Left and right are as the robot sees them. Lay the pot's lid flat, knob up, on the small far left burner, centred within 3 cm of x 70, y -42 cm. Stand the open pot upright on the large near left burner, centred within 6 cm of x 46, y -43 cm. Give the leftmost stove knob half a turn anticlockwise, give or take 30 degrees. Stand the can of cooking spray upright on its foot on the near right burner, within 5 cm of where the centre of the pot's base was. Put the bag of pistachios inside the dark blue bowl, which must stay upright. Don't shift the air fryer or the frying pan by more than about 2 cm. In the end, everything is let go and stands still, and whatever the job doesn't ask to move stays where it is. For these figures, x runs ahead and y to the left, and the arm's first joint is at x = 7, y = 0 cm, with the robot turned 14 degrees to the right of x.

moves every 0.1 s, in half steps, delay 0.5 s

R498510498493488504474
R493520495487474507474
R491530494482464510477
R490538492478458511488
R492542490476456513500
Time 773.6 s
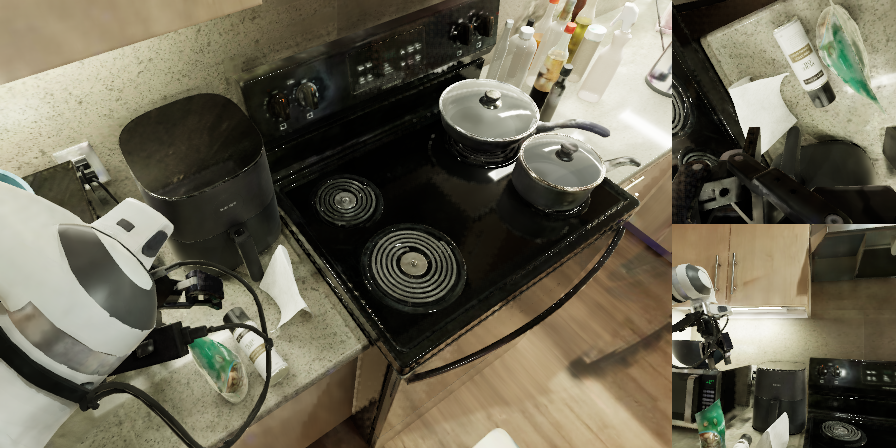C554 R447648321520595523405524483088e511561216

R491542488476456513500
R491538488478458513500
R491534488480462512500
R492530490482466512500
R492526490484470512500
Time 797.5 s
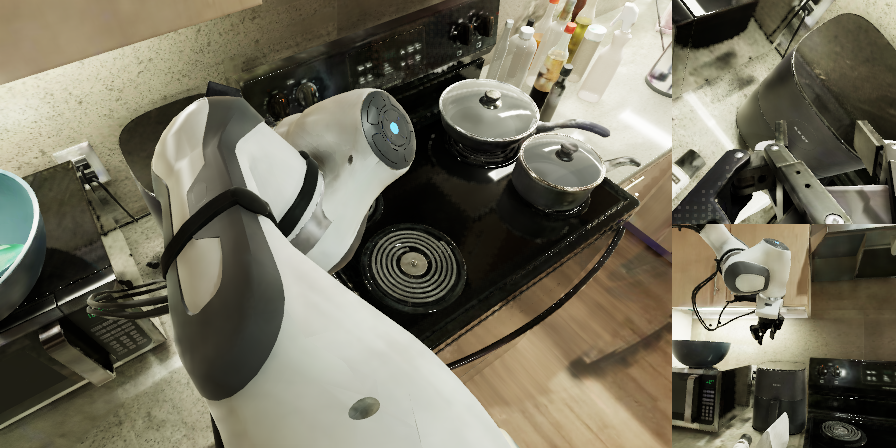C554 R459623363438566543518458589053e516560221

R551540595494522518500
R547542598496522521500
R546546601498522521500
R541550606501522524500
R537552609503524524500
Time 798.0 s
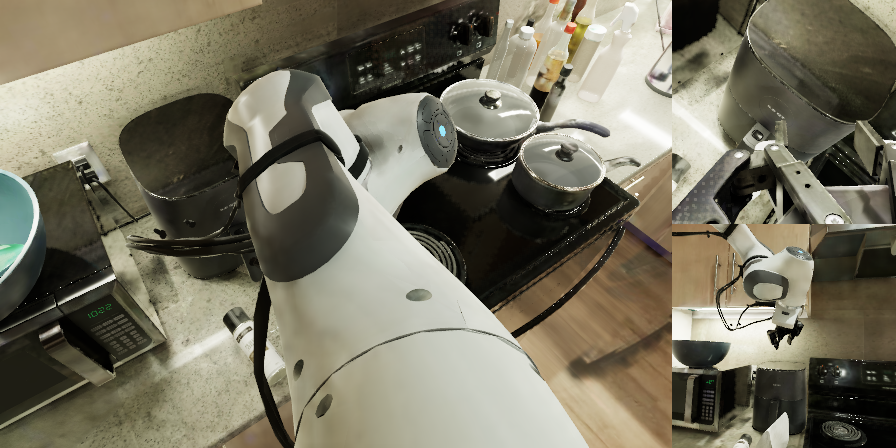C554 R471627375438562548535467588053e516558230

R530556610505524525500
R526558611508524527500
R520560612510524529500
R514562614513524530500
R506562613515524532500
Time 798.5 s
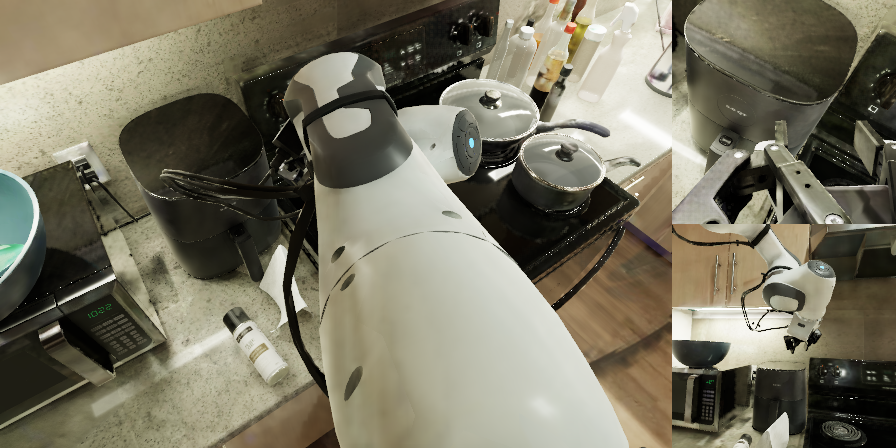C554 R479631387436554555551477583053e514558241

R501564612517524531500
R496564607518522529500
R496560595520520524500
R495556583517516521500
R498548560513512512500
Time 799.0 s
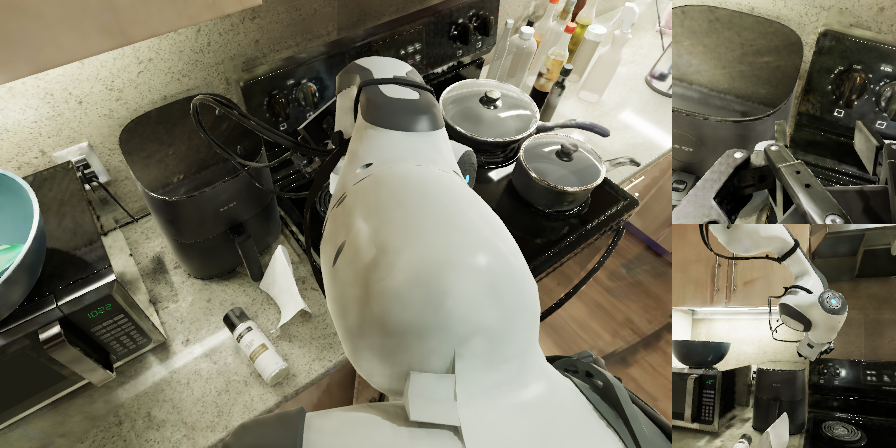C554 R483637403437538567568487572053e512561256

R497544552510510508500
R497538546509510506500
R495538542509510506500
R493542536509510504500
R493544534509508504500
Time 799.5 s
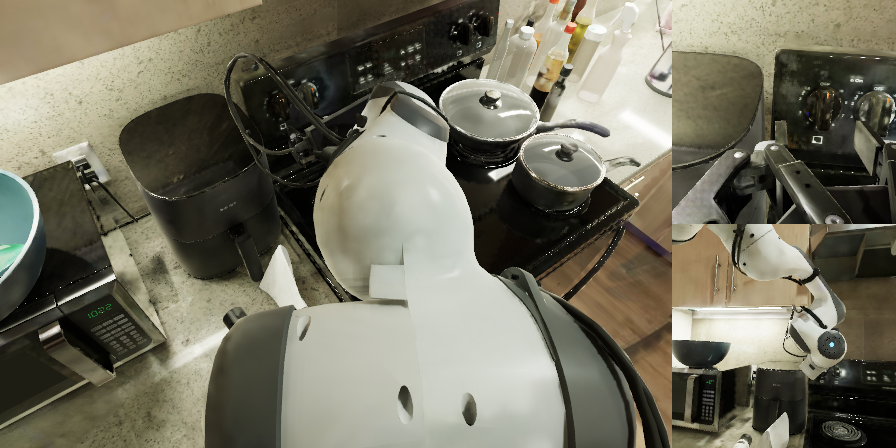C554 R482643418440519577578496562053e510566271

R494544532507508503500
R496544531507508503500
R496544529507508503500
R497542523506508501500
R498542519503506497500
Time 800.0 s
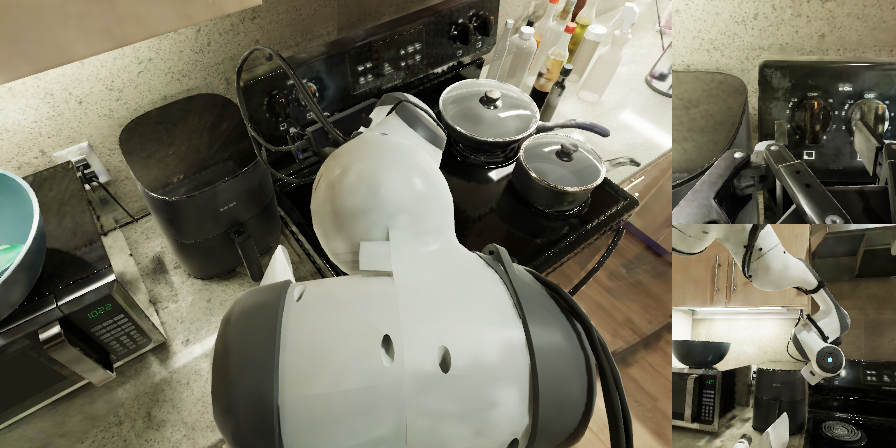C554 R481644424442510581581500558053e509569277

R499538515503506495500
R499536513503504495500
R498536511503504493500
R500538510503504493500
R500538510501504494500
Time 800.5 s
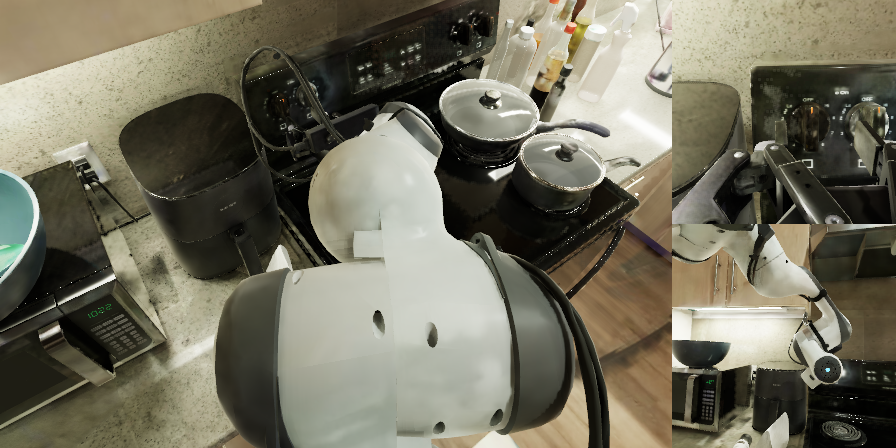C554 R480646427444505583583503556053e508571280

R500538510501504494500
R498538509501504494500
R498538509501504494500
R498540509501504494500
R485544528501504494484
R473550547501504494484
R462556563501504494488
R460562570499506494500
R463566567498506492500
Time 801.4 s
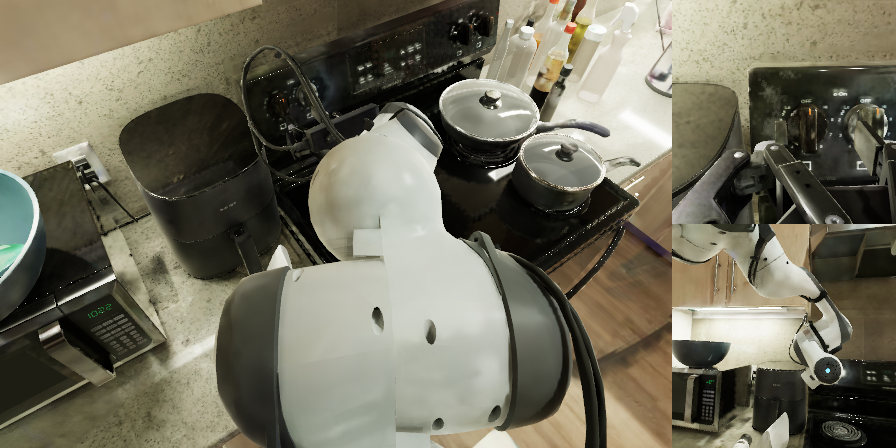C554 R480645427444504583583502556053e508572281

R474562552498506492500
R479558545496506493500
R482556541496508491500
R481554537496508491500
R480554533496508493500
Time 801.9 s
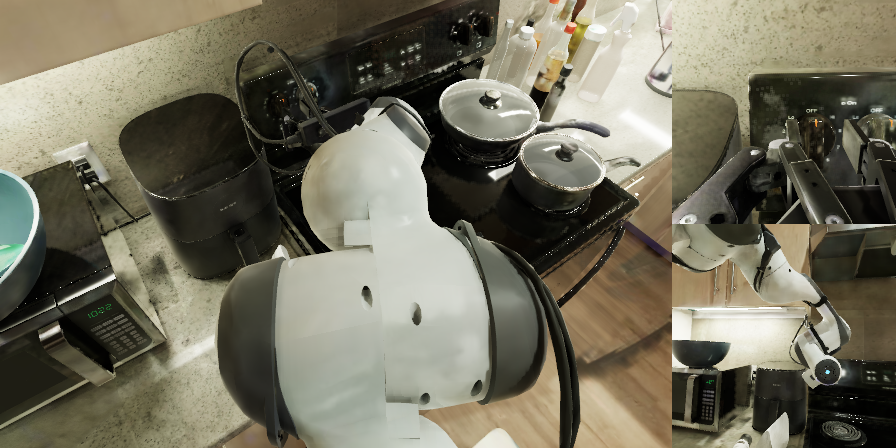C554 R475646434443502582582502557037e507575286

R480554531496506493500
R482556528496506493500
R483556528494506493500
R483556526494506493500
R486554521494508493500
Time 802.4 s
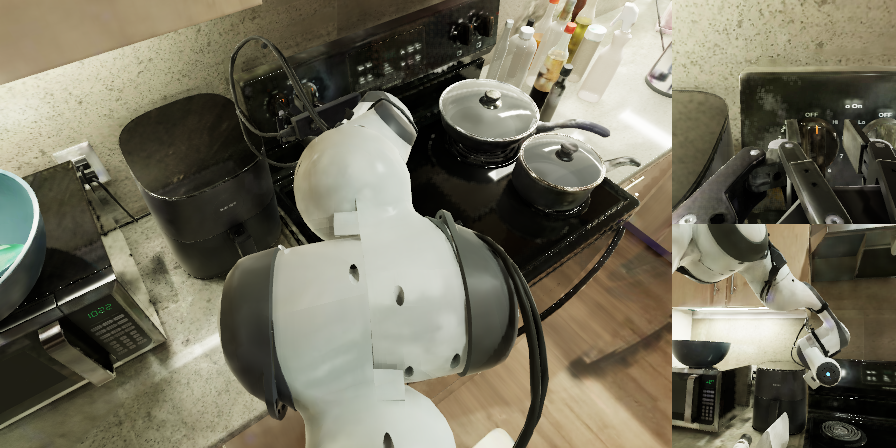C554 R472647439443502582582502557037e505579290

R487554517494508493500
R490552512494506493500
R491552508494506493500
R491552508494506493500
R493552508494506493500
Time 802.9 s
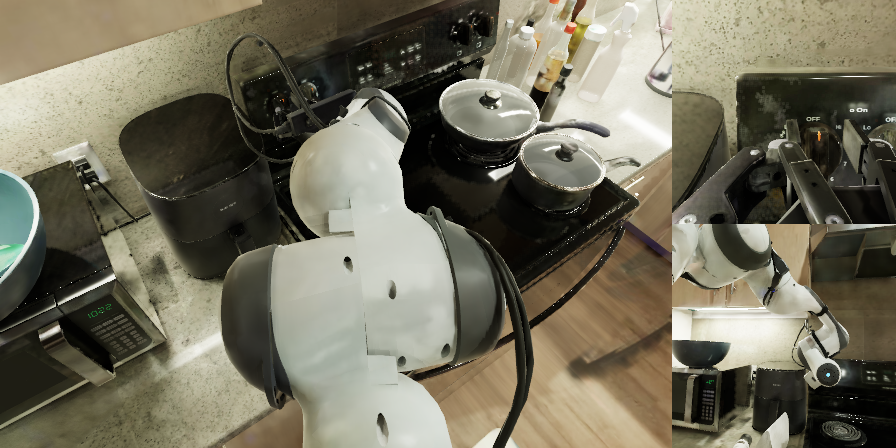C554 R470648443443502582582501557037e505581293

R493552508494506493500
R493552508494506493500
R491562508494508491500
R490570508492508491500
R488562509494506491500
R490554508496506491500
R494548509498506490500
R493548508498506490500
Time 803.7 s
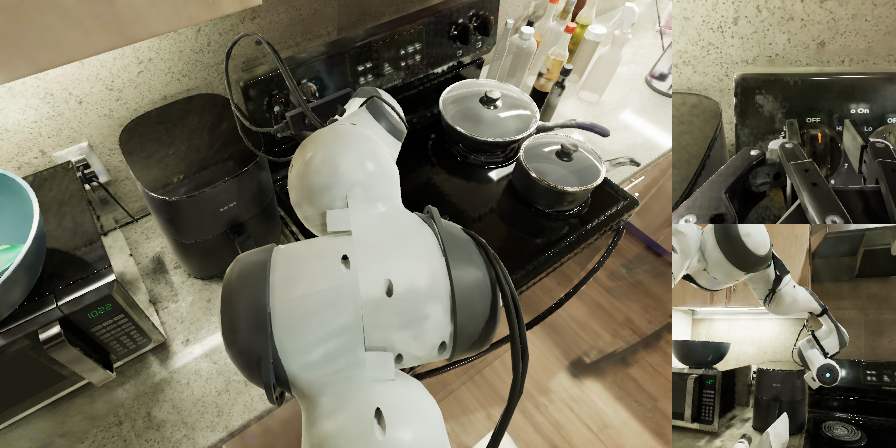C554 R470649444444503583583501556037e504582294

R493550508498506490500
R493550508496506491500
R493544506498506490500
R493538506498504492500
R495534503498504492500
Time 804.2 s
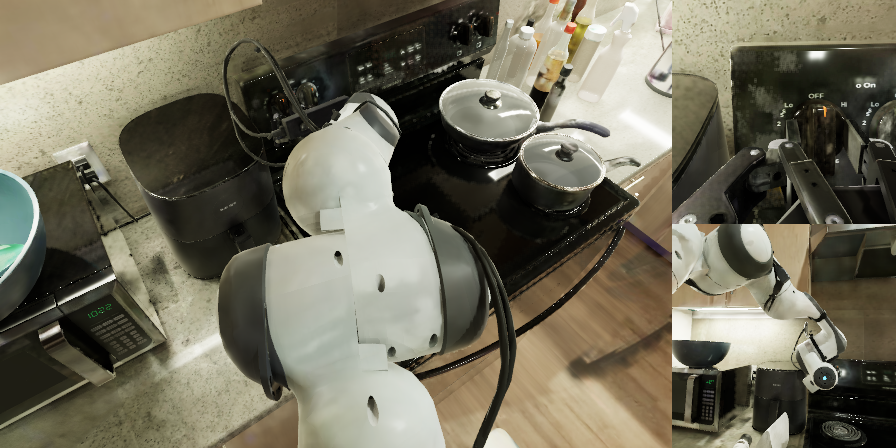C554 R469654444445505583584502555037e503584295

R497532503498504492500
R497530503498504492500
R495530503498504492500
R495530503498504492500
R494532501498504492500
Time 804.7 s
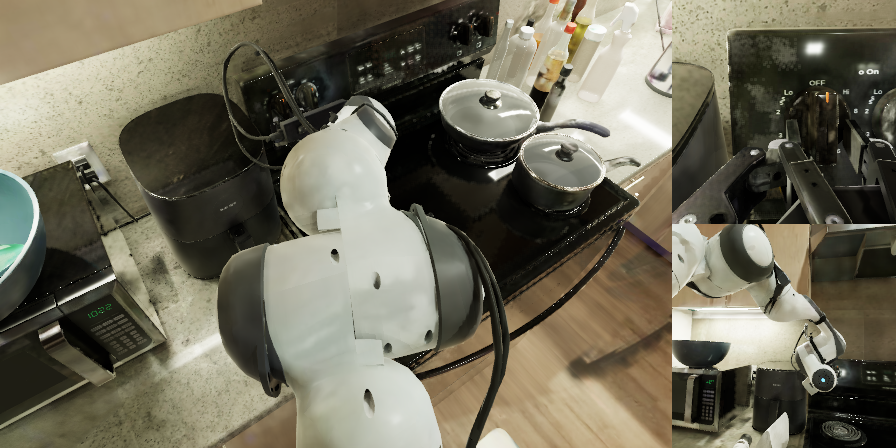C554 R469657445446506584584501554037e502585296

R494532501498504492500
R494532501498504492500
R496532501498504492463
R496532501498504492463
R496532501499504494467
R496530501499504494477
R494530501499502494481
R494530501499502494481
